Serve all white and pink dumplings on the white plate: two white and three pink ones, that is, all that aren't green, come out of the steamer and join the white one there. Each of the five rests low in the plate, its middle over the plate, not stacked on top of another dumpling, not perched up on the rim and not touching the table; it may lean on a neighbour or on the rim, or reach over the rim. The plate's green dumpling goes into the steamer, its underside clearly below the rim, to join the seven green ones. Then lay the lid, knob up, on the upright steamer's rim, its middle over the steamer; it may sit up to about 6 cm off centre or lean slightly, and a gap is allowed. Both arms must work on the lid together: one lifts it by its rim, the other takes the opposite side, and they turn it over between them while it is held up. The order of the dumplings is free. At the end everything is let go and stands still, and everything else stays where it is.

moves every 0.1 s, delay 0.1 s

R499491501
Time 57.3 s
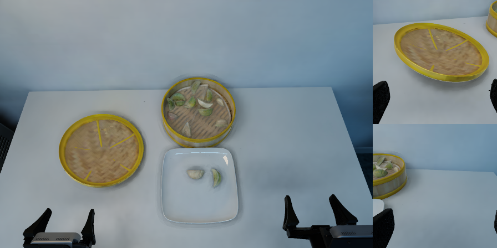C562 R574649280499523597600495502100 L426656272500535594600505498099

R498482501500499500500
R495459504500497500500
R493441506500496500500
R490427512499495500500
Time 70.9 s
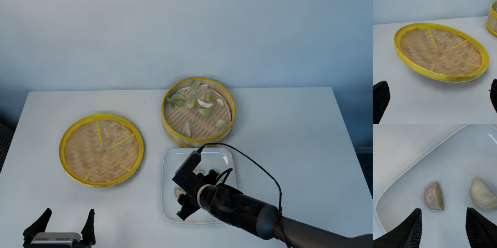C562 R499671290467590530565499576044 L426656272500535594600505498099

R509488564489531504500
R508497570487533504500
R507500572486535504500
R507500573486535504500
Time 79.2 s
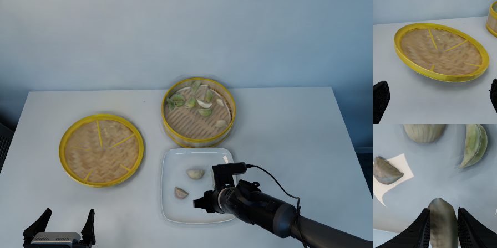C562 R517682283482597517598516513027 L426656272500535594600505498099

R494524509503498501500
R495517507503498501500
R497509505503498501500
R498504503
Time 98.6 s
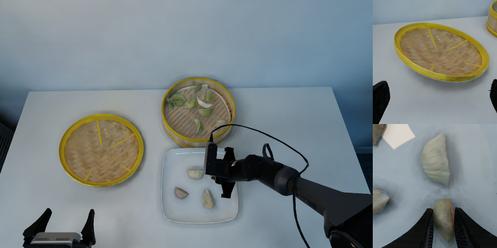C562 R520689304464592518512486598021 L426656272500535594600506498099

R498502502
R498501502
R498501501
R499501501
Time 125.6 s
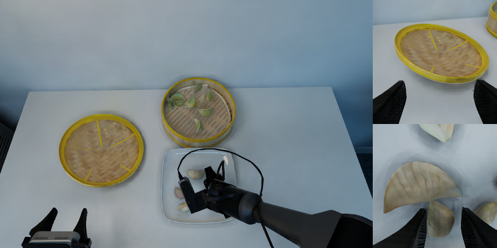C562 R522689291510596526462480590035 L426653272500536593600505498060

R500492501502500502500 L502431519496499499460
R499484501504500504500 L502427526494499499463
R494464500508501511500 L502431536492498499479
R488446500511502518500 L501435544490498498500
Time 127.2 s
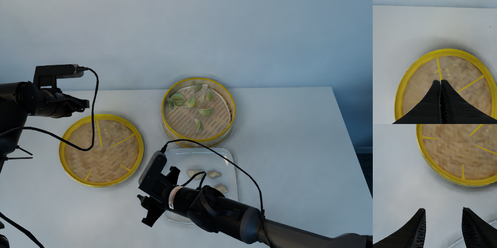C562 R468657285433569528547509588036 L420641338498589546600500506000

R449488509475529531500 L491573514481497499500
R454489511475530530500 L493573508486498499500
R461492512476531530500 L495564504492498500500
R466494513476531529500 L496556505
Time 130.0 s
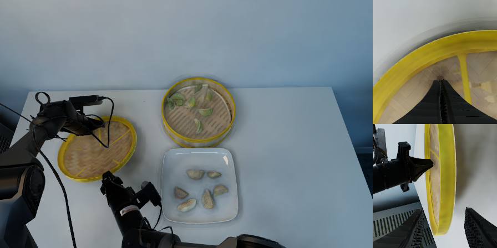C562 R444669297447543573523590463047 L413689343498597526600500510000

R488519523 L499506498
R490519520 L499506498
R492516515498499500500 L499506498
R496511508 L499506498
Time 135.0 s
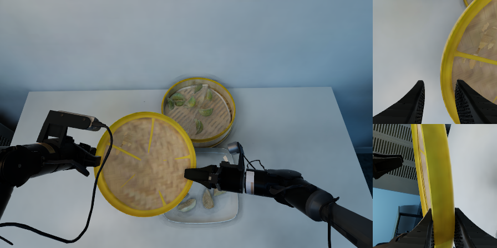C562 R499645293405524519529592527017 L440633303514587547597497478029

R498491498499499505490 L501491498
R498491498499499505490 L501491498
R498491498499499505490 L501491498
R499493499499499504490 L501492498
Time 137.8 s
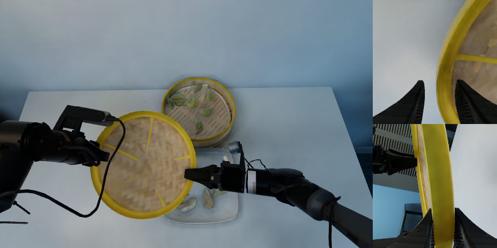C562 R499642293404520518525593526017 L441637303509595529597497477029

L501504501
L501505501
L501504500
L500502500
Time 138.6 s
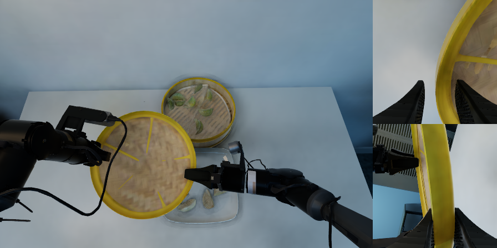C562 R499642293404520518525593526017 L442638303509596528597497478023

L500500500500500500484
L499500500500500500489
L499500500500500500489
L499500500500500500489
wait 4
R500495500504500499490 L499495500503500500490
R500491500508500499490 L499490499507500499490
R499482501517500498490 L498479499516500498490
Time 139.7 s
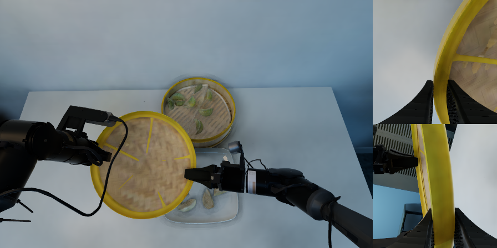C562 R499642293404520518525593527017 L442638303509595528597497477012

R499474502524500497490 L498469499523499498490
R499468506530500497490 L497462501530499497490
R498465509534501496490 L496459502533499497490
R498461511535501496490 L496457505535499496490
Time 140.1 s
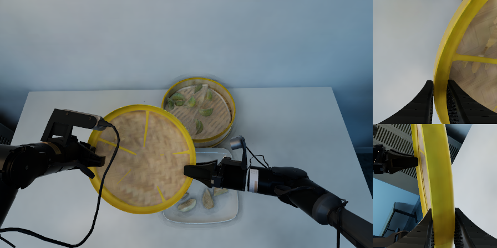C562 R498633294404516522526581553017 L441627302511583554598501478012

R498459512536501496490 L496455506536499496490
R499454513536501495490 L496452506536499496490
R499450512536501495490 L496449505536499496490
R500444510535502495490 L497444504535499495490
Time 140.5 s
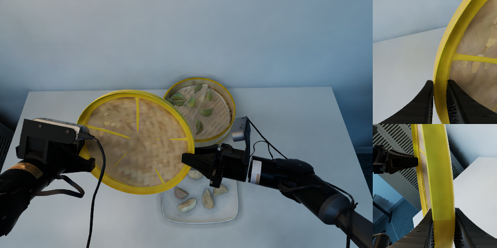C562 R498620299404510527527554580017 L440613304513556582598507480012

R500441508535502496490 L497441502535499495490
R500437506535502496490 L498438500535500495490
R501434505536502496490 L498436498536500495490
R501432503536502496490 L498434496536500496490
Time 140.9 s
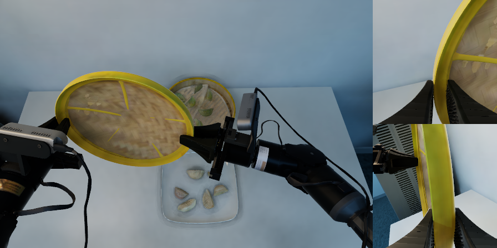C562 R497601302404501529529519594017 L439593305514520597598511484012

R501431501535501496490 L499433494535500496490
R501430498535501496490 L499433491535500496490
R501430496535502497490 L499433489535500496490
R501432494535502497490 L499435488535500497490
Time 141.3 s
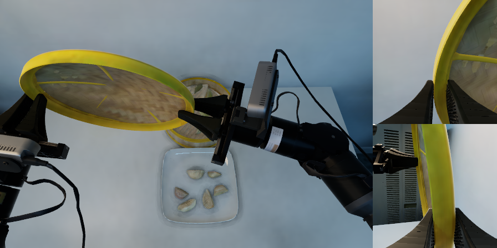C562 R497578303404492528529481594017 L439571303514481597598514488012

R501434494535501497490 L499437486535500497490
R501438494534501498490 L499439485535500497490
R501442495533501498490 L499443487534500497490
R501447495533501499490 L500447487534500498490
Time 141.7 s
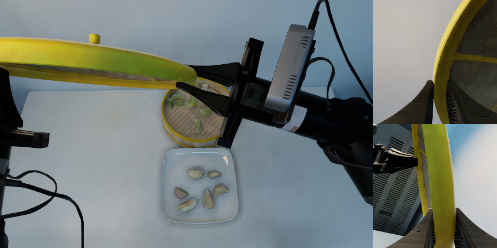C562 R497559301404484523528449581017 L439553299514449585598516494012

R501449495533501499490 L500451487534500498490
R501460496529501499490 L500461489530500498490
R500469498525501499490 L499470491526500498490
R500481499517501500490 L499482494518500499490
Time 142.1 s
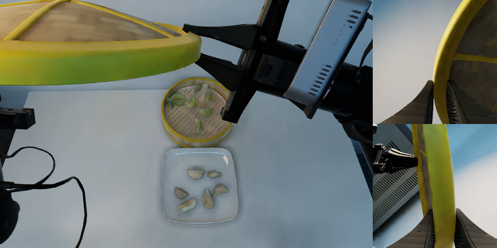C562 R498543299404477516528423558017 L440538295514422561598518500012

R499489501510501500490 L498489497512500499490
R499495502504501500490 L498494499506500499490
R499498503 L498496500
R499500503 L499498501
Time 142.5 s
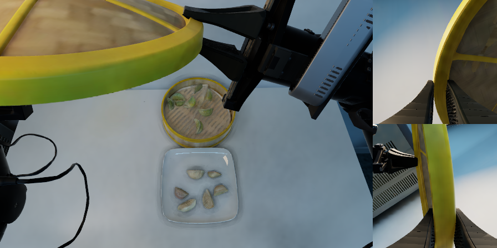C562 R498539299404475513528416547017 L440535294514415550598518502012

R499500503 L499499502
R499500503 L499500502
R499500503 L498499501
R499501503
R499501503
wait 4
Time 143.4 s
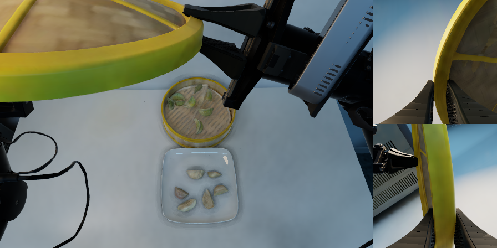C562 R498539299404475513528416547017 L440535294514415550598517502012

hold
L500500500500500500540
L500500500500500500540
L500500500500500500534
R502500502 L502500499500500500515
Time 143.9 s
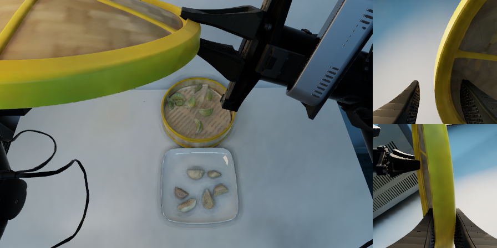C562 R497539298404476511527416547017 L439535295513415551599517503051

R502499503 L502500499
R502499503
R502499503
R502499503
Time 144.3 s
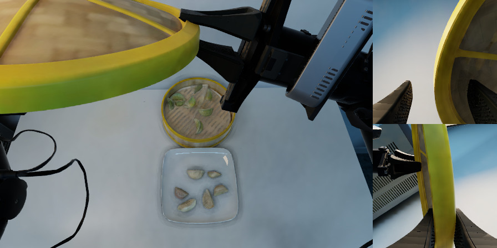C562 R497539298404476511527416547017 L439535295513415551598517504054

R501499502
R501499501
R501499501
R501498501
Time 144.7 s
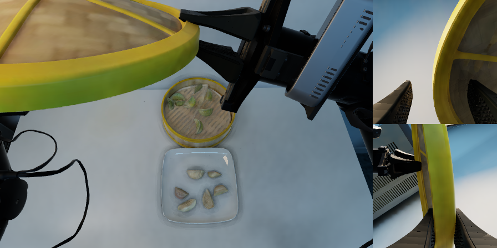C562 R497540298404476512527416548017 L440535295513415551599517503054

R501498500 L499507496496500501500
R501498500 L498515493492500502500
R501498500 L497525488486500503500
R501498500 L496532485482501504500
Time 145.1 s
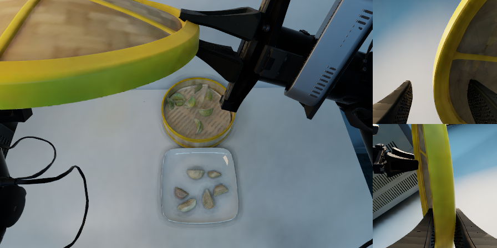C562 R497540299404476512527417548017 L439538293513418556599517502054

L497529487484500505500
L499524491487500504500
L500515496493500503500
L500509499496500501500
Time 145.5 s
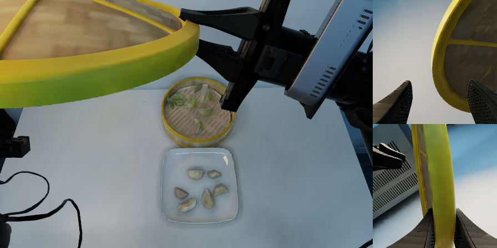C562 R497540299404476512527417548017 L438545289516427567598520499054

L500505500
L500504500
L499504500
L499504499
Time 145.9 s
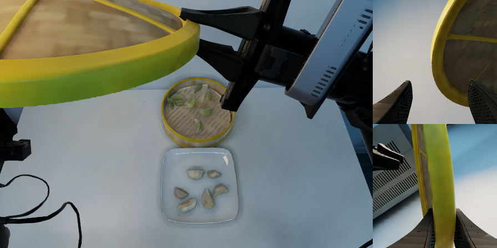C562 R497540299404475512527416548017 L438545289516428568598520499054

L500503499
hold
hold
hold
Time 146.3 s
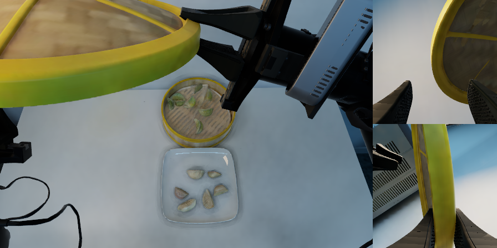C562 R497539299404475512527416548017 L438546288516428568598520499054

hold
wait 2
R502501508501501499490 L493506506497497499500
R503502516501503499490 L486512511493495498500
R507511531501507496490 L472525519487490495500
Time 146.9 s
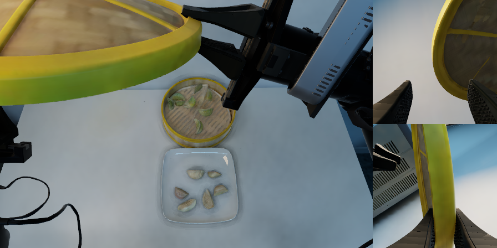C562 R498538299404475513528416546017 L437547289515430569598521500054

R510521543501510493490 L461536524482486492500
R515536548502514490490 L453546524478484490500
R519547545503517488490 L450552523476483489500
R521558535503519487490 L455551516478485489500
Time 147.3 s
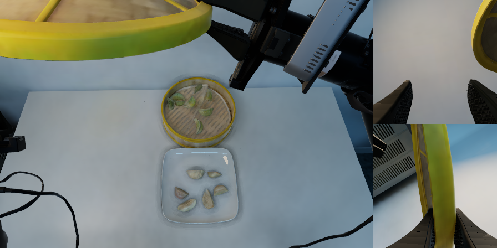C562 R502544311405480523528414542017 L425559296498445583598514511054

R522563525504519487490 L461548511480488490500
R522563515505519487490 L471536505486491493500
R521561511506519487490 L480525503490494494500
R520560510506519488490 L490512501495497497500
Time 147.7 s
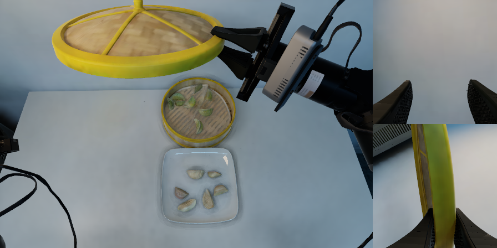C562 R508565320410493543523409533017 L412575299480465592597506523054

R519559511506519488490 L496504500
R517560511506519488490 L498499499
R515561511506518488490 L500498499
R512561510506517488490 L500498499
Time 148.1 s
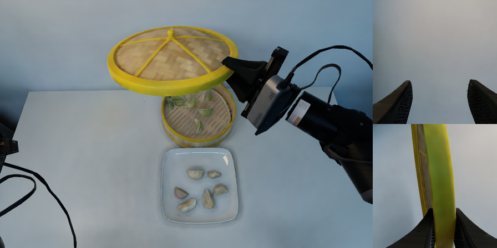C562 R516587326423502563517404524017 L410577299478469592597505525054

R511560510506517488490 L500498499
R508559510506517488490 L501498499
R507558511507516488490 L500498499
R505559513507515489490
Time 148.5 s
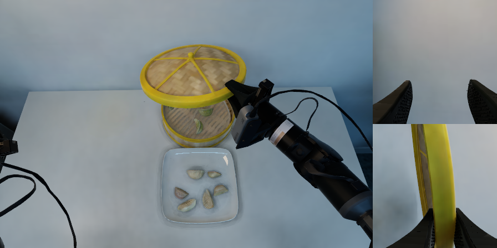C562 R521609331440509579508402518017 L410577299478469592597505525054

R505560515507514490490
R501552513508510493490
R499542511510507496490
R496526508510502499490
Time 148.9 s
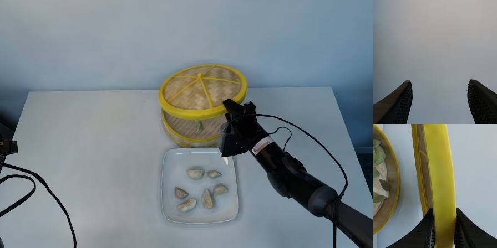C562 R523634335455518587498402519017 L410577299478469592597505525054

R493515505510499500490
R492506502509498501490
R492502500509498501490
R493501498509498501490
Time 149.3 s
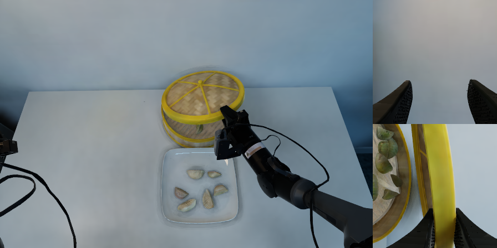C562 R523644337457517589497402517017 L410577299478468592597505525054

R494501498508497501490
R494496497508497501490
R494492497508497501490
R493488497508497501490
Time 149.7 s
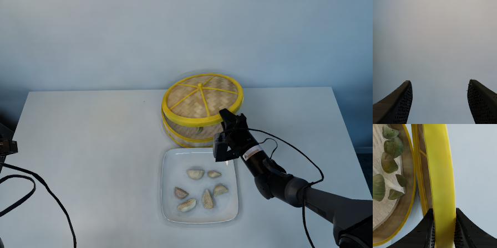C562 R523648337458516589497401517017 L410577299478468592597505525054

R493487497508497501490
R493488497507497501490
R493488497507497501490
R495489498506497501490
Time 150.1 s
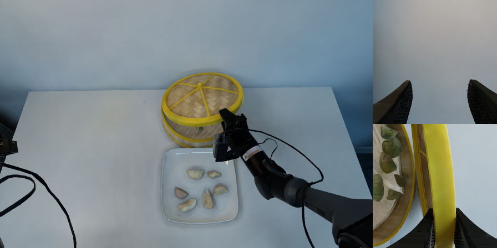C562 R523647337457515589498401515017 L410577299478468592597505525054

R495492498505498500490
R496495498503498500490
R498498499
hold
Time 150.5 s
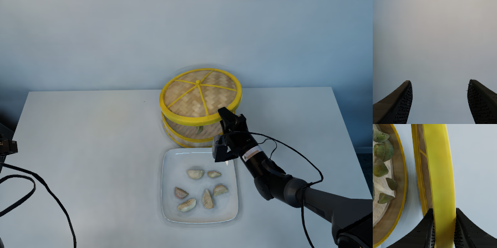C562 R522645337455510589498401510017 L410577299478468592597505525054

hold
hold
hold
R499506503
R498512506498500500490
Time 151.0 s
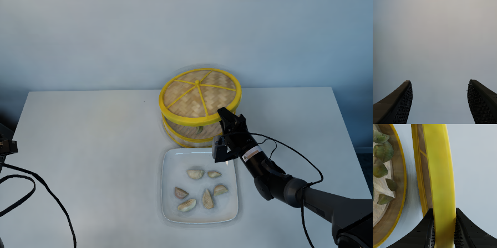C562 R522645337455510589498401510017 L410577299478468592597505525054

R496516508498500499490
R495515510498500499490
R496511508
R497507506
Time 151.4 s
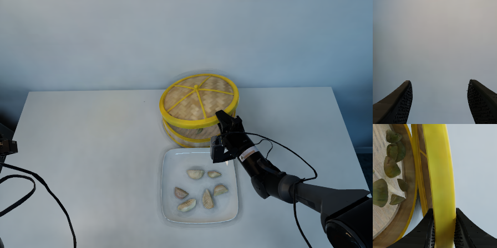C562 R521651338455514588496401514017 L410577299478468592597505525054

R498505505
R498504504
R499503504
R499503504
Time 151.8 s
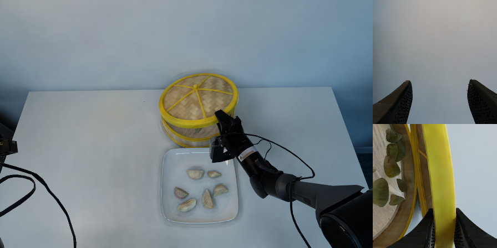C562 R521652339455512588497401512017 L410577299478468592597505525054

R499503504
R499503503
R499503504
R499503504
R500503502499501499528
R501503500499501499528
R501504500498501499522
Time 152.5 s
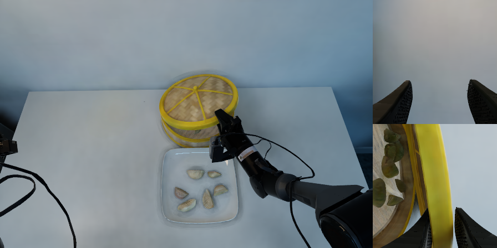C562 R520651339455511588498401511039 L410577299478468592597505525054

R502506499498501498505
R503517497494500494500
R503527495490499490500
R504537494483499487500
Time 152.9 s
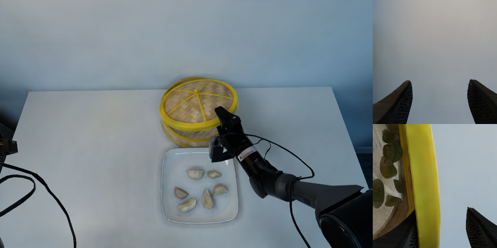C562 R520652339455513588495401512044 L410577299478468592597505525054

R504544494479499485500
R505540492479500486500
R505533491482500487500
R506528489486500490500
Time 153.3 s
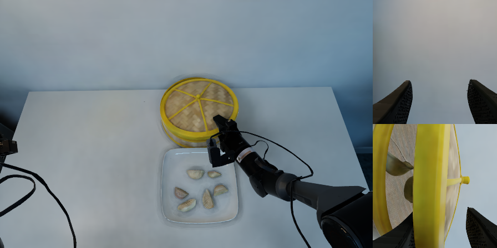C562 R521663337457533584483406529044 L410577299478468592597505525054

R508527487488500492500
R512524482492501495500
R515523476494501496500
R520509467495501497500
